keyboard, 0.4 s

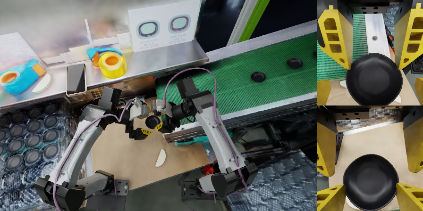R -14 626 311, -79 62 -4, -4 1 100, 55. L -50 629 310, 87 49 5, 6 -2 -100, 94. Camera 927, -1 85 52, 100 2 0

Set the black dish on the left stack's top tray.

R> x7 L> x18
